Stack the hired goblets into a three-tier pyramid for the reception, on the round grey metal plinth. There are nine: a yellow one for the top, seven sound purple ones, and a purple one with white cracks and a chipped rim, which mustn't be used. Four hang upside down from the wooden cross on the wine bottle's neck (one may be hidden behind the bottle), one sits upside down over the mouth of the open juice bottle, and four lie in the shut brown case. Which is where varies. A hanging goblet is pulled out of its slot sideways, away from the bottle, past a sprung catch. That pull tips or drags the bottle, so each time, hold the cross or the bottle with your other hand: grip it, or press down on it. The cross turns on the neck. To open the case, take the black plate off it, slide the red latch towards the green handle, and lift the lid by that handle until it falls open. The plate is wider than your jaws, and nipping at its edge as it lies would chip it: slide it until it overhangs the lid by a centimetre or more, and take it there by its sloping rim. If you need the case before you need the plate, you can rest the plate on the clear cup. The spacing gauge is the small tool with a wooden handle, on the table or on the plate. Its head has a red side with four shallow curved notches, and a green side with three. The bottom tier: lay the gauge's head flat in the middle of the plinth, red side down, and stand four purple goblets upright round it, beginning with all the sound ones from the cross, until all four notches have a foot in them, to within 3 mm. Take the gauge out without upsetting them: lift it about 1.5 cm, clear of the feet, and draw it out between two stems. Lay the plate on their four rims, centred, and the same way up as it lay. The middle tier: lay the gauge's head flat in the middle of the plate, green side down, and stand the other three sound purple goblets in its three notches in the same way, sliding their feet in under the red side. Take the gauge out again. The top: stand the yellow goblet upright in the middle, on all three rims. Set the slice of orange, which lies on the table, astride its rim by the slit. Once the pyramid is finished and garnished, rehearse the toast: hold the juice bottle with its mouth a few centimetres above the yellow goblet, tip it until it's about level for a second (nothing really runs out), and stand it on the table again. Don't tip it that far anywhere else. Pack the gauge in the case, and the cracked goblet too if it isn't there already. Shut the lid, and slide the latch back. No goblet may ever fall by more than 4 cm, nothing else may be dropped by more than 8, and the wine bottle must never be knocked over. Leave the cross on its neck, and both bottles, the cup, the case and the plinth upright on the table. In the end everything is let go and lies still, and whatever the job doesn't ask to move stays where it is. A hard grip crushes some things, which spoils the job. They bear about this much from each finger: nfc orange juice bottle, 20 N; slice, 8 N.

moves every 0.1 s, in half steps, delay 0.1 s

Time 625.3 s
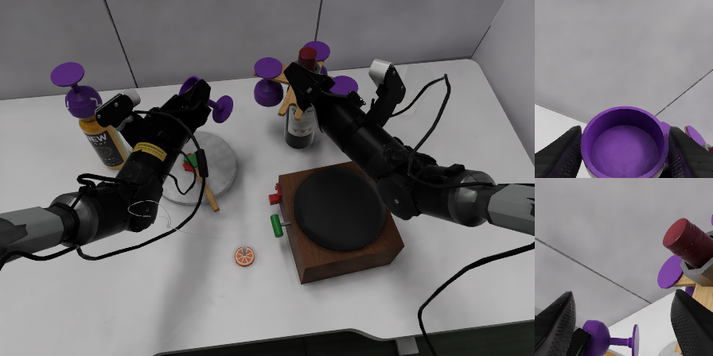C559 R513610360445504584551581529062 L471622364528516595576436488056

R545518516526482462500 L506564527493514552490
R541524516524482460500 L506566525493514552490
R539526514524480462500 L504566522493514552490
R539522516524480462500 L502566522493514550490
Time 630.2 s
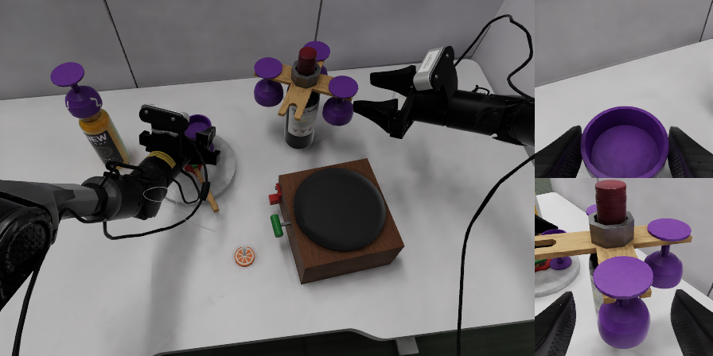C559 R540627367417528548550501586062 L468654370528542587595500470056

L498502500
L498504500
hold
hold
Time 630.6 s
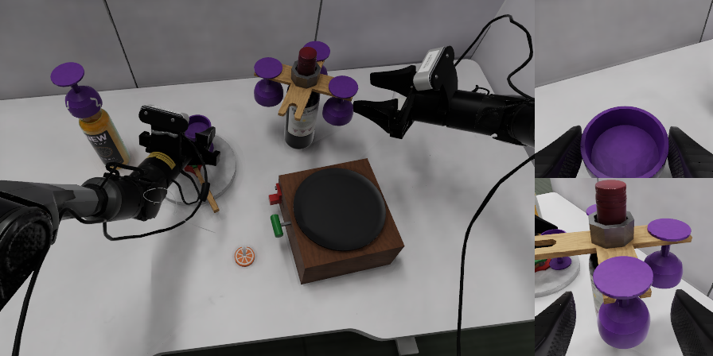C559 R540627367417528548550501586062 L468654370528541587595500470056

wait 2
L498498500
L500496500
L500496502
L498496502
hold
L498500500
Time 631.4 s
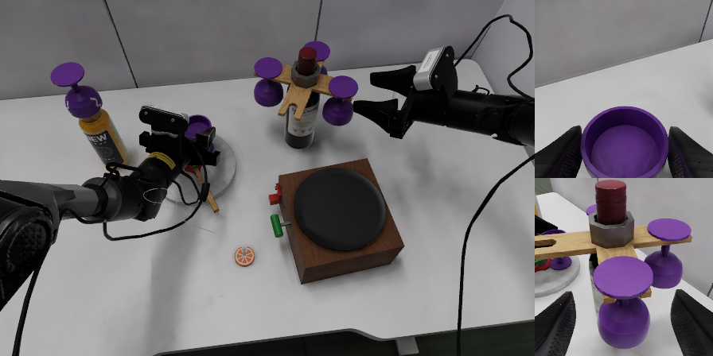C559 R540627367417528548550501586062 L468654370528541587595501469056

hold
L498502500
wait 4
L498502500498502500516
L498502500498502500516
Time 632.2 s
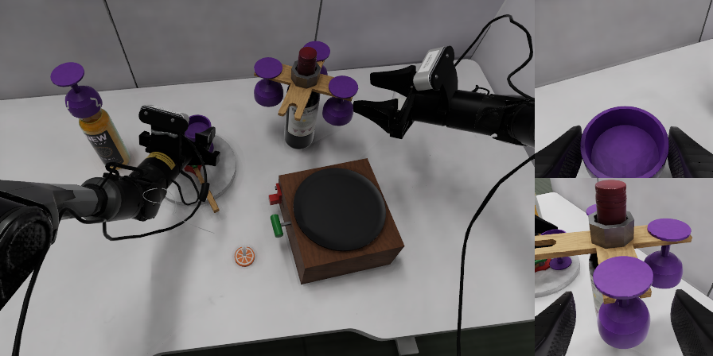C559 R540627367417528548550501586062 L468654370528541587595501469056

L498502500498500500511
hold
hold
hold
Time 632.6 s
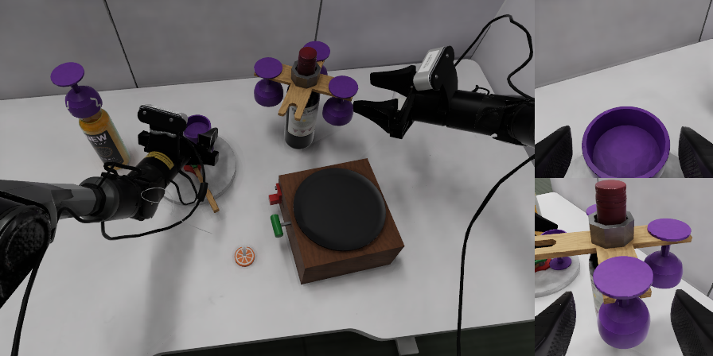C559 R540627367417528548550501586062 L467654371529541587595500468070

hold
hold
L497494488
L494488477
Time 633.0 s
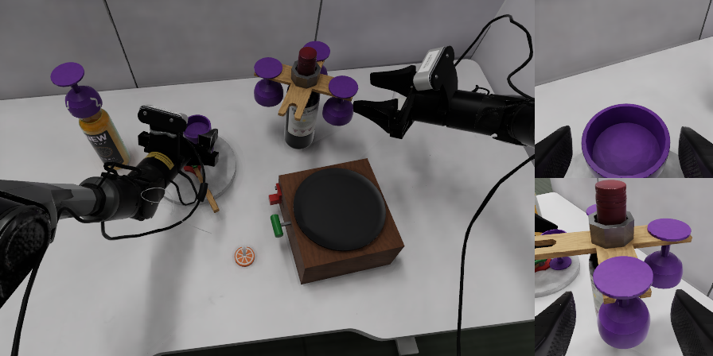C559 R540627367417528548550501586062 L467654370529542586595500468070

L487478463
L486468457
L494452473506500501500
L503442494506498503500
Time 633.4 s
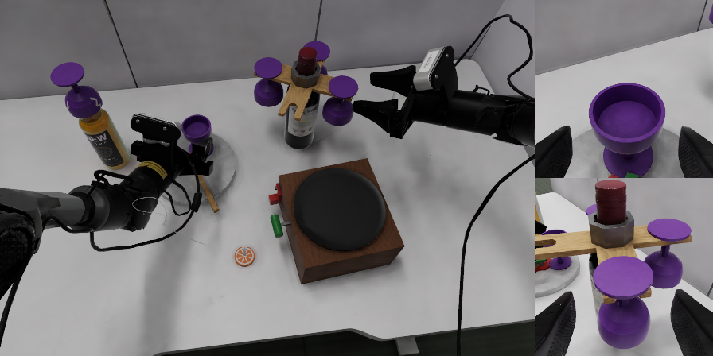C559 R540627367417528548550501586062 L465653364528544585595500469070

L518426526504498504486
L530418545501500508486
L549406557497506510492
L563398556495510512500
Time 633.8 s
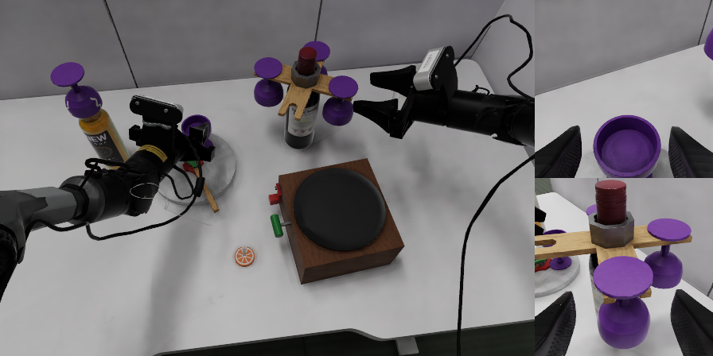C559 R540627367417528548550501586062 L466646367526545586595502470057

L575412541491518509500
L580428527491524507500
L581444513492528503500
L582458507492532501500
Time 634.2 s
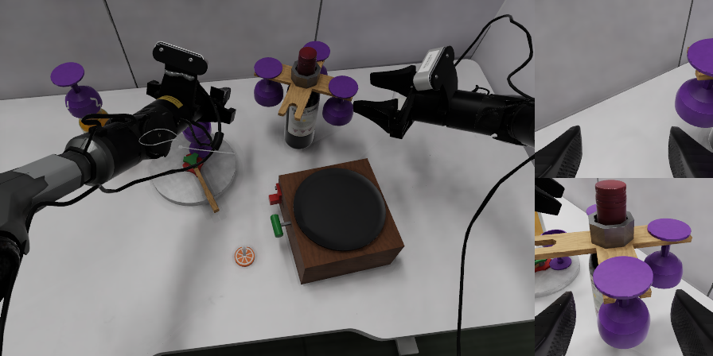C559 R540627367417528548550501586062 L478631375531550581592506461057

L584468502494534499500
L587472498496538498500
L589468492503540492500
L585466490505540490500
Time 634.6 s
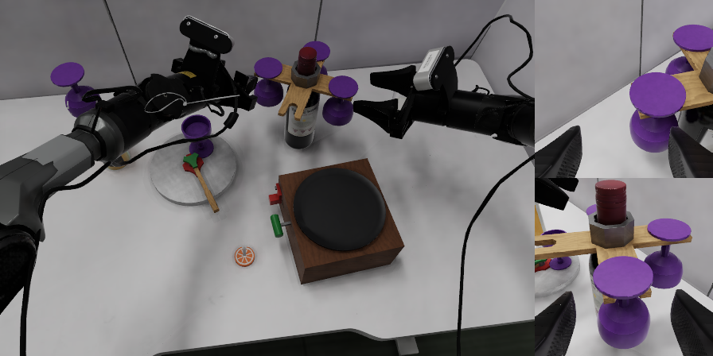C559 R540627367417528548550501586062 L490625376545552572584503445057

L565474492505530492500
L557474491507528491500
L549474490507524491500
L547474490509524489500
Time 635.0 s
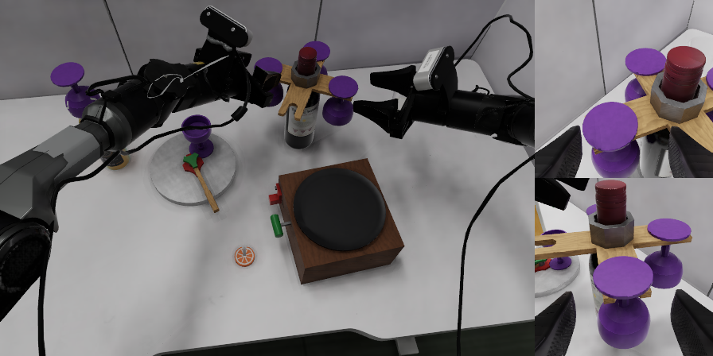C559 R540627367417528548550501586062 L500622375559548565573501432057

L539476493507520491500
L543470490511524485500
L549466486516528479500
L537470489514522483500
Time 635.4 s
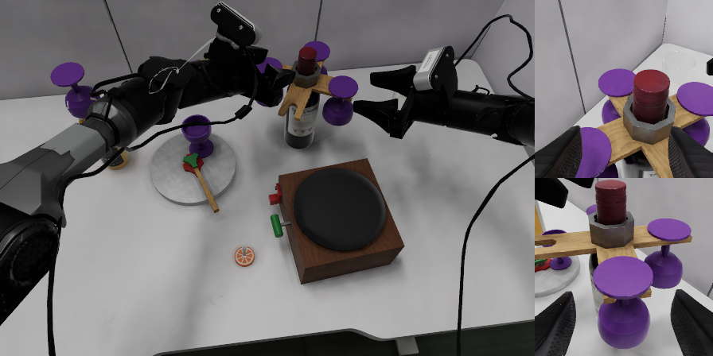C559 R540627367417528548550501586062 L507619373569541559565500424057

L522478496509514489500
L508486501505506494500
L504490502
L504490500
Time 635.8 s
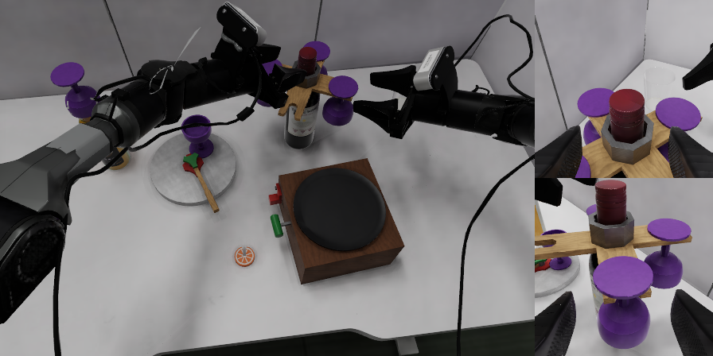C559 R540627367417528548550501586062 L510617372575535556560500420057

L504492500
L502492500
L502496500
hold
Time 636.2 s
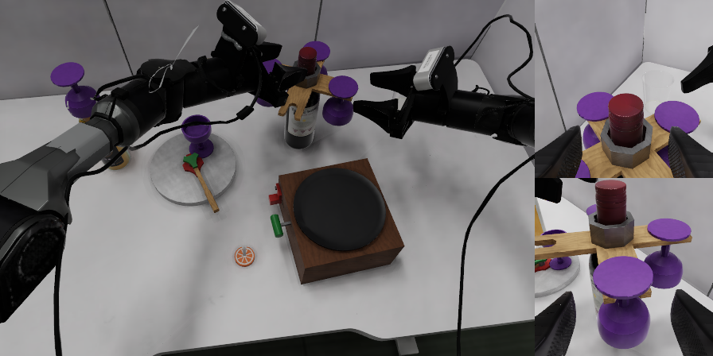C559 R540627367417528548550501586062 L510616372576534555559500419057

hold
hold
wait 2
R487504507 L513504507
R474506516 L525510516
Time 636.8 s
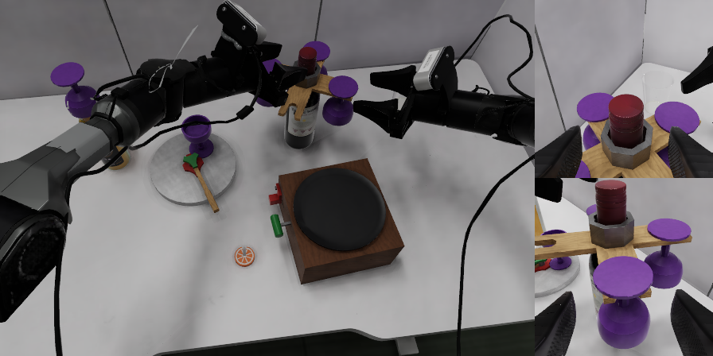C559 R540627367417528548550501586062 L510616373576534555559500419057

R466508521 L532514523
R460512522 L536518523
R462514523 L536518521
R464514523 L534518523
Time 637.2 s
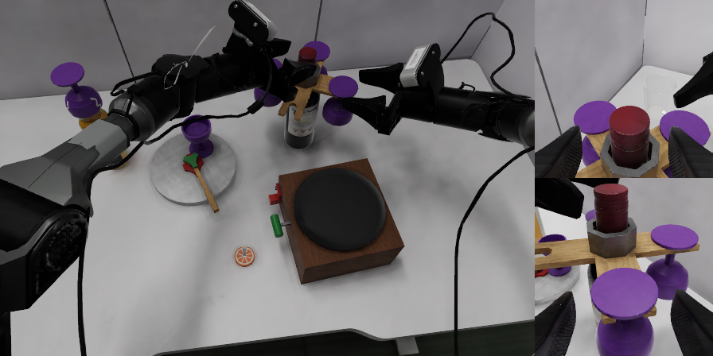C559 R535628370416527548550501587062 L515617377577533555558500419057

R476510518 L523512516
R489506511 L511508509
R497504506 L502502504
R498504504
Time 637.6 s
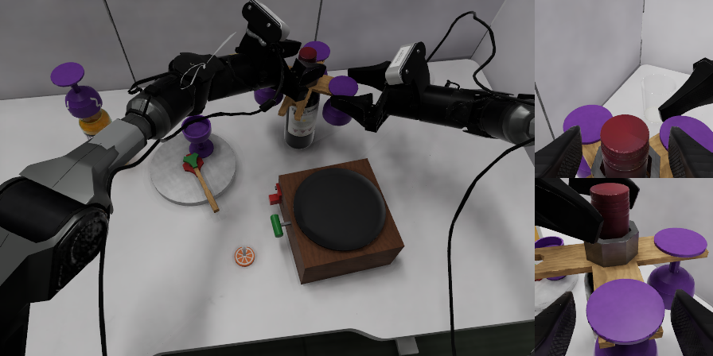C559 R531629372416527548550501587062 L519620378577534554558499418057

R498504504
R498504504
L502500502500498502465
L502498500500498502465
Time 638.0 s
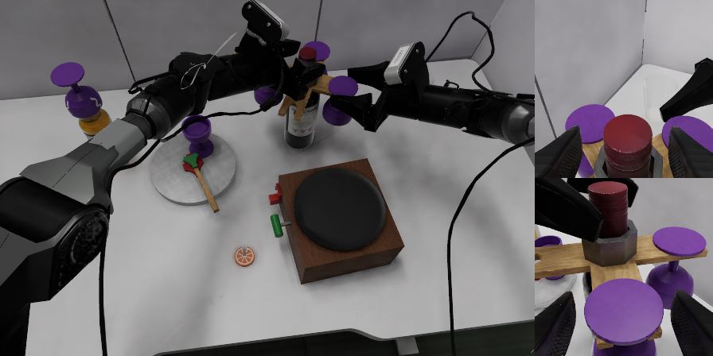C559 R531629372417528548550501586062 L519620379576534555558500419050

L502500498500500502479
L498502500500500500492
L498500500500500500492
L498502500500500500492
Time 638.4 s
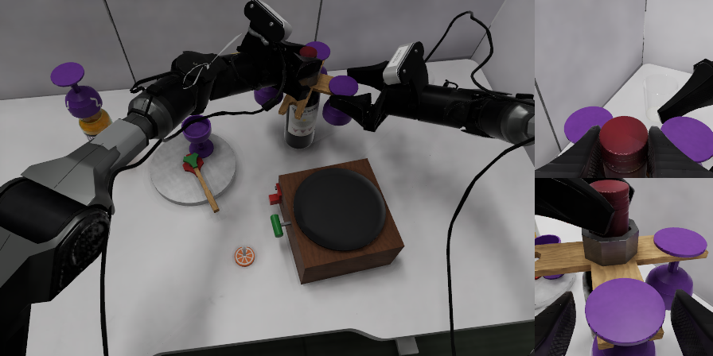C559 R531629372417528548551501586062 L519619379576534555558500419030

hold
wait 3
R495500488500516502494
R490500477500530502494
R485500468502540502500
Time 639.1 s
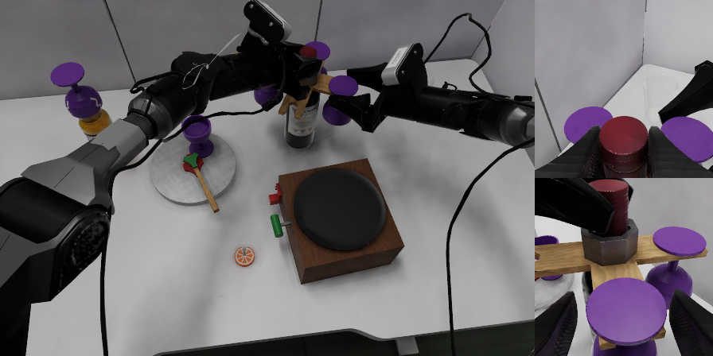C559 R531630372419528552554501584058 L519619379576534555558500419030

R483496468502542502500
R480494472502540502500
R482494474502538502500
R482496476502534502500
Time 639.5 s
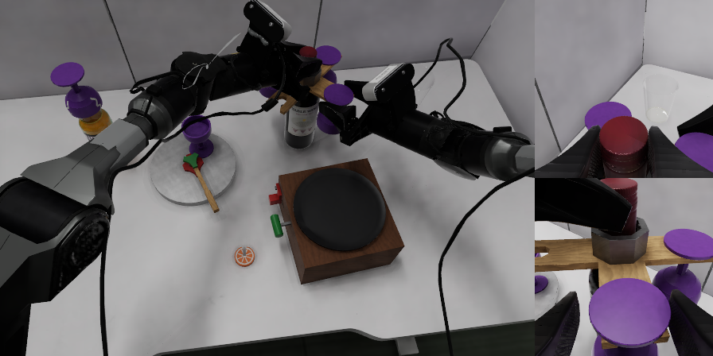C559 R528630367433528569572501569057 L519619379576534555558500419030

R484494480502532502500
R484494482502532500500
R483496484502530500500
R483496484502530500500
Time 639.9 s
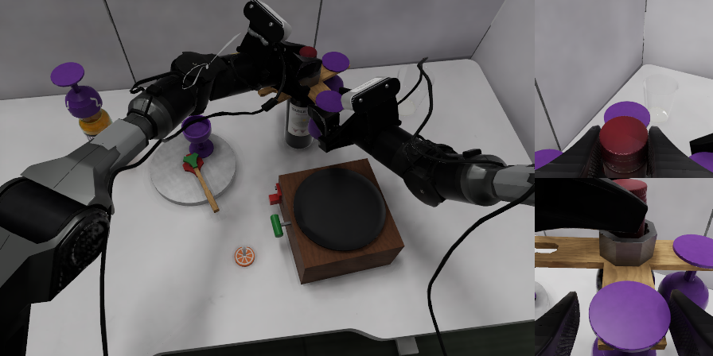C559 R524630365447527581584501555057 L519619379576534555558500419030

R485496487502528500500
R485496487502528500500
R481498488502530500500
R479496490504532500500
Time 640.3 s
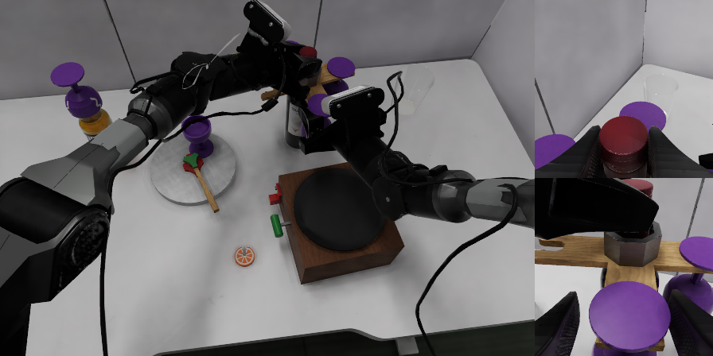C559 R521630363461527588592501540057 L519619379576534555558500419030

R476494496504534500500
R476494500504534498500
R480494500504532498500
R486494503504528498500
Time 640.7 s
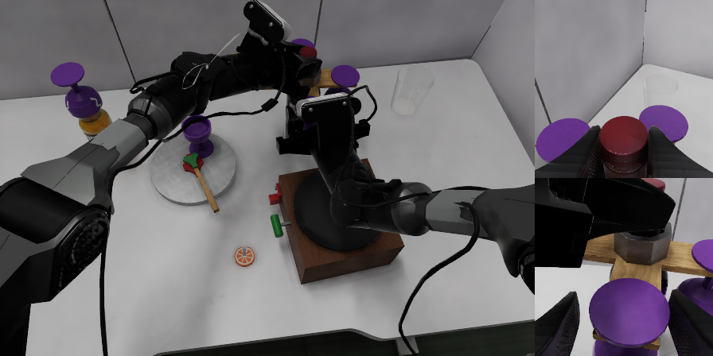C559 R516630362478527594597502523057 L519619379576534555558500419030

R490494503504526498500
R489492505504524498500
R489492505504522498500
R489492505504522498500
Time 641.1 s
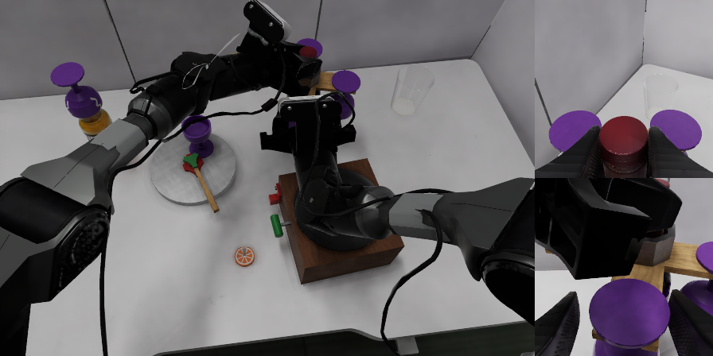C559 R514630363490526596599502510057 L519619379576534555558500419030

R492492503504516498500
R496492502504510496500
R498494502504504496500
R500492502
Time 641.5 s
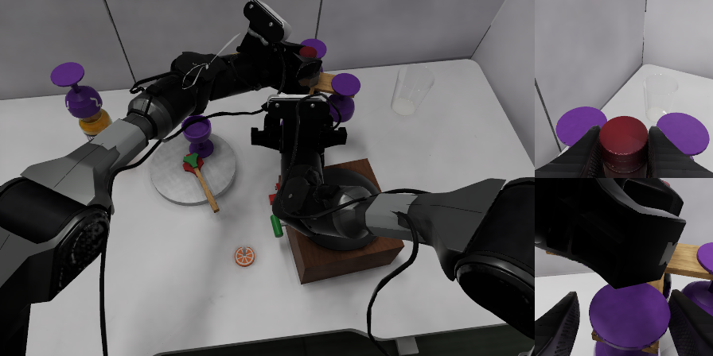C559 R512630363500526597600501500057 L519619379576534555558500419030

R500492500
R500492500
R500492500
R500494500504500498482
R500494500502500498482
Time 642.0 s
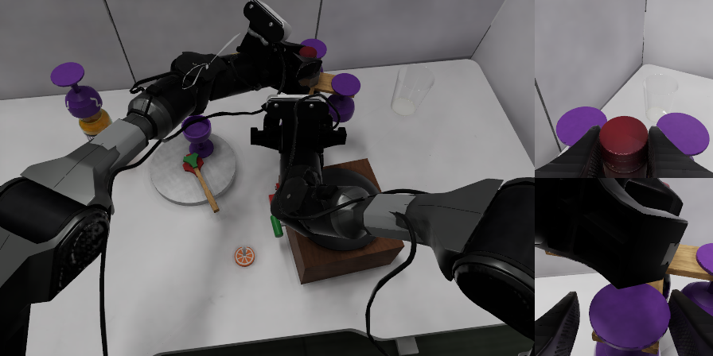C559 R512630363500525597600501499053 L519619379576534555558500419030

R498496500502498498490
R498496502502498498490
R498498502500498500490
hold
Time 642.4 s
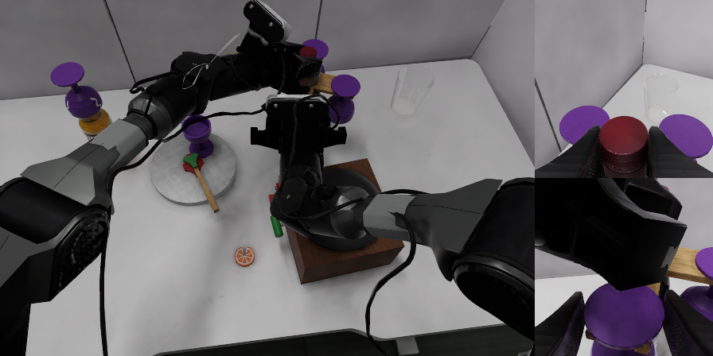C559 R512629363500525597600500500049 L519619379576534555558500419030

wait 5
R497500492 L502500500
R493500483 L504500498
R492500477
R491498471
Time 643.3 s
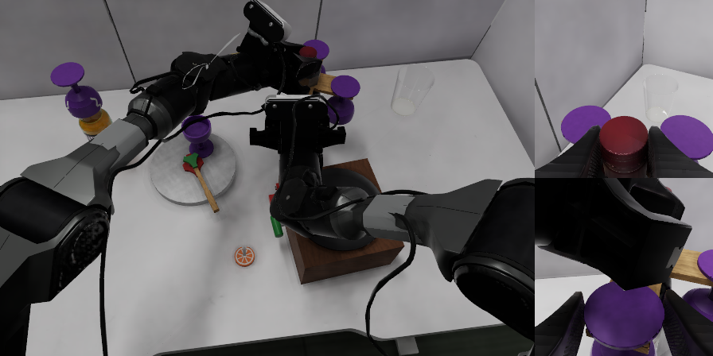C559 R511629363500524597600500500049 L519619379576534555558500419030

R493500465
R490502461
R489502467
R495500471
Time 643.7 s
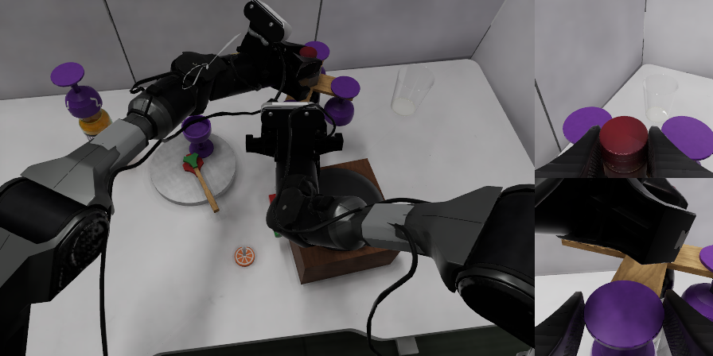C559 R509629359499524597600500501049 L519619379576534555558500419030

R502498478
R506498478
R508498479500506500490
R508498479500506500490
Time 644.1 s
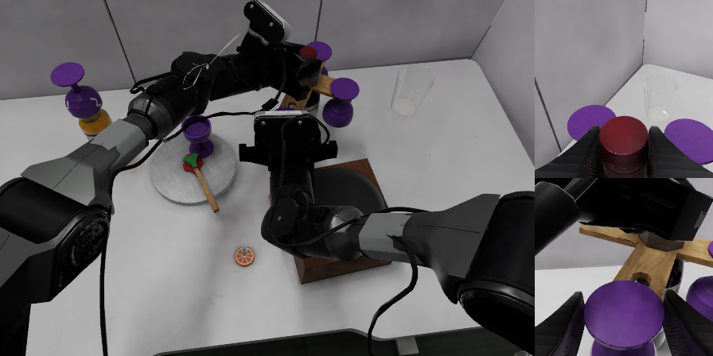C559 R507629356497525597600500503049 L519619379576534555559500419030

R510496483502506500490
R511496489502506500490
R515496493502506500490
R514496495500506500490
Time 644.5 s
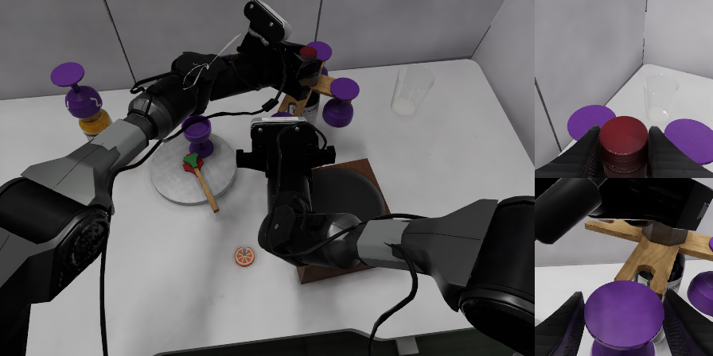C559 R506629354497525597600500503049 L519619379576534555559500419030

R514496497500506502490
R514496497500506502490
R512498497
R508498499
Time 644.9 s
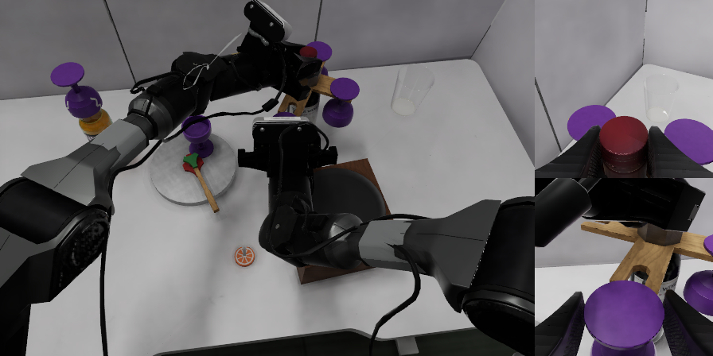C559 R507629353498525597600500502049 L519619379576534555559500419030

hold
hold
hold
hold
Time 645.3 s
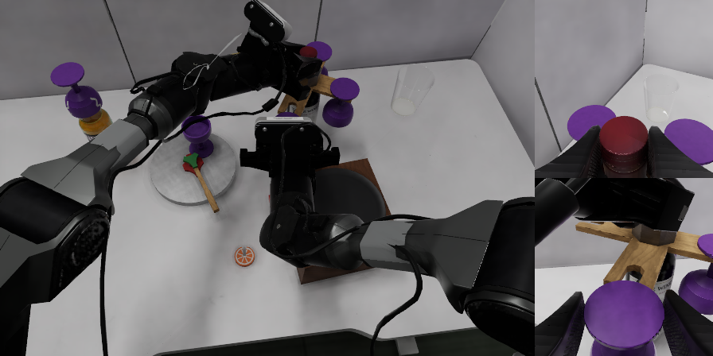C559 R508629353499525597600500501049 L519619379576534555559500419030

L500500500500500500526
L500500500500500500526
L500498500500500500517
L496498502
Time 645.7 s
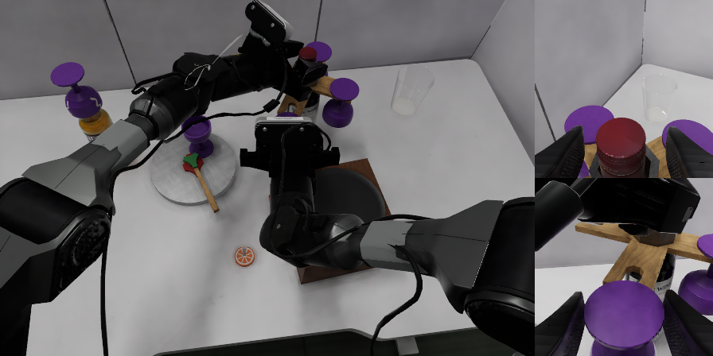C559 R508629353499525597600500501049 L520620378576534555558500419054

L496498504
L496498502
L496498502
L496498502
L498498502
L475490486
L453480470
L441464463492488497514
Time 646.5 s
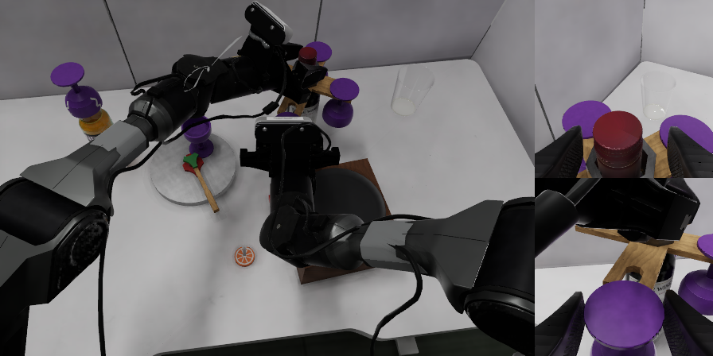C559 R508629353499525597600500500049 L518621377576536554559499419055

L435444464486476495514
L443434465479468488508
L449436463477462486500
L455444460478462480500
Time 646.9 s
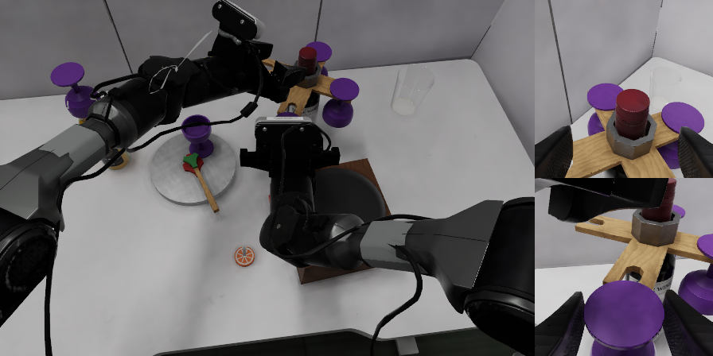C559 R508629353499525597600500500049 L509615372571539559566493425069

L460448456478462478500
R490496497503500514490 L460454456480464474500
R478492496505498531490 L460458454480464472500
R472490493506498543490 L460464454483464470500
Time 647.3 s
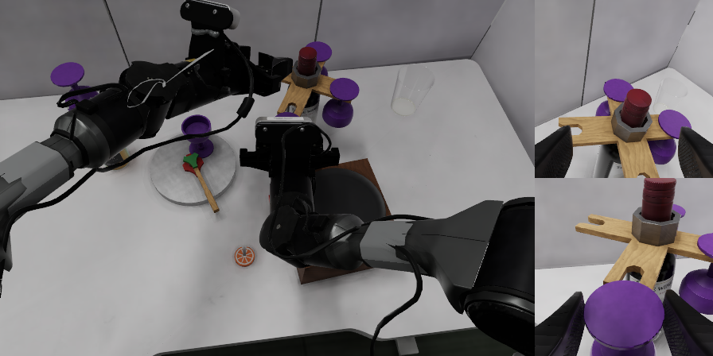C559 R508629353499525597600501500049 L501607365561540568579476443070

R467488493508496545490 L460468454483464468500
R467488493506494545490 L458474454485464466500
R467490491504494547490 L456480454485466466500
R467494491504494547490 L456486454485466466500
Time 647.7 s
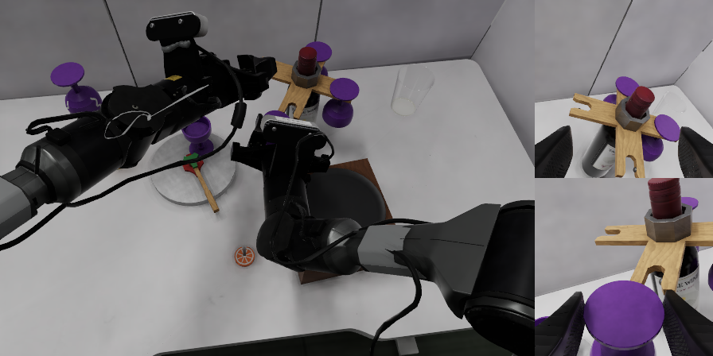C559 R504627352494521598597526501049 L495603358553539576583458463070

R467496489502492546490 L456492456485466465500
R465496487500492544490 L454498456485466463500
R465498487498490544490 L452502455487466463500
R465498487498490544490 L452506455489468463500
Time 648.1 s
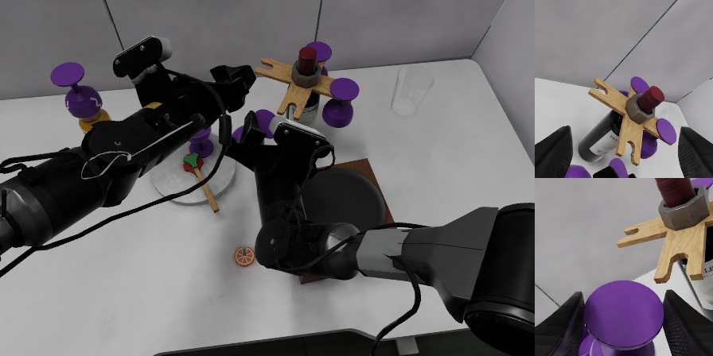C559 R499624351487516598584554503049 L486603350543538582578439487070

R465500487496490544490 L452508455489468463500
R463500485496488544490 L452512457491470463500
R463502483494488544490 L452516457491470463500
R461502482492488543490 L450518457493470461500
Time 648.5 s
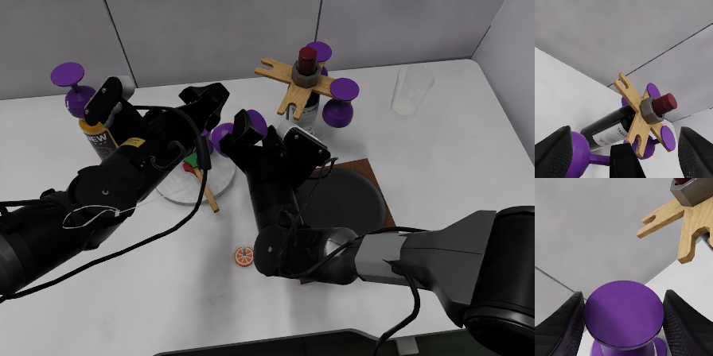C559 R495623349480512597567574505049 L478607342535537586565424506070

R461504482492486543490 L450518457493470461500
R464504481490486543490 L452518457496472459500
R464504481490486543490 L452518457498472460500
R464506479488486541490 L454518456500476458500
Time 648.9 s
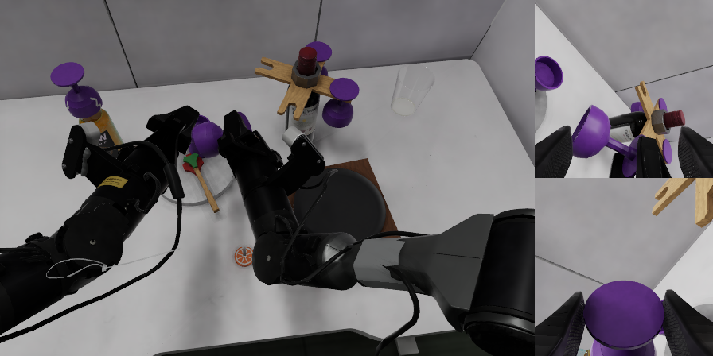C559 R490622346473509596545589505049 L470612335527535590545413520070

R464506479486486541490 L456516456502478456500
R471508483489488527490 L472506471503486470500
R473508486490490525490 L478502474505488470500
R475508486490490523490 L480500474505490472500
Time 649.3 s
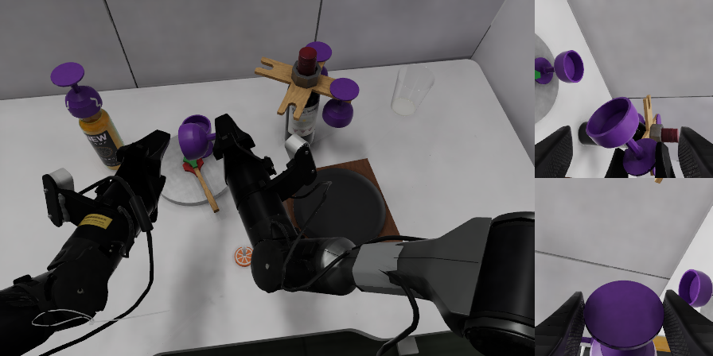C559 R486621344467507594524597501049 L463616328523532592523406527070

R475508484490490523490 L480500472505490472500
R473508484490488525490 L490496483504494482500
R474508482490488525490 L497492492505498492500
R475510484488488523490 L500490498
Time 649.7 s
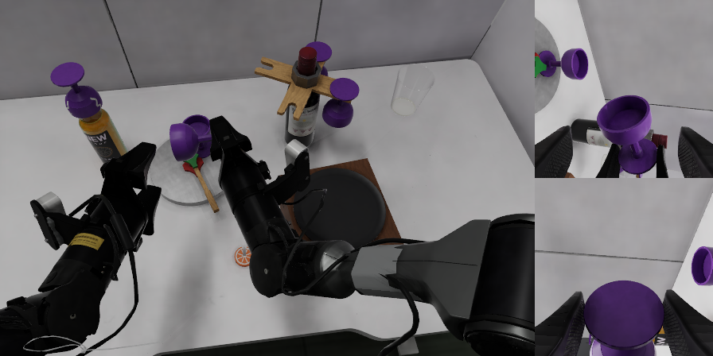C559 R483620342463506593509600497049 L460617325522529593509404528070

R481510486491490515490 L500490498
R483510488491492513490 L500490498
R481510486491492513490 L500490498
R479508484490490517490 L500492500
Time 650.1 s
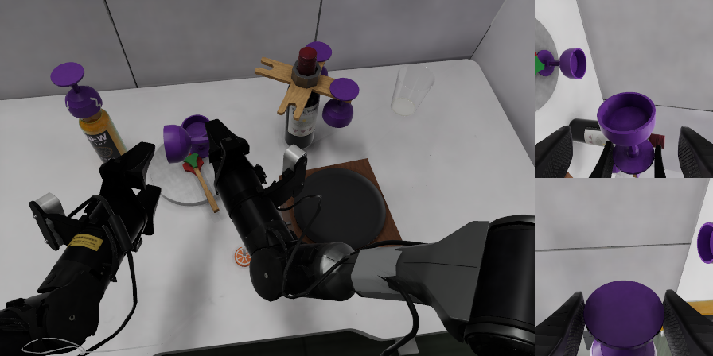C559 R480620341459506591498600493049 L460616325522528593508404527070

R479508484490490517490
R485508489493492509490
R489510493496494504490
R492510495
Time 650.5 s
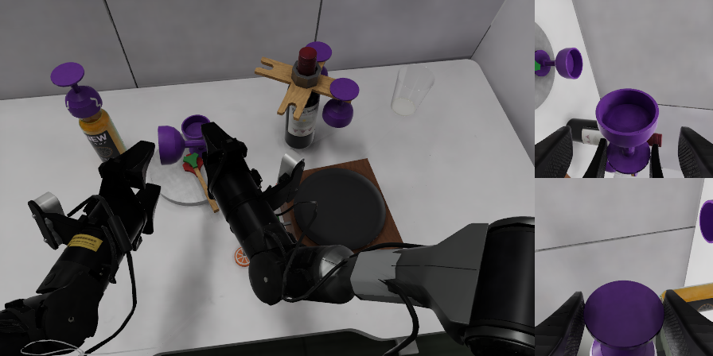C559 R479620339456505590488599489049 L460616325522527594508404526070

R492510495
R494510495
R494510495
R494510497
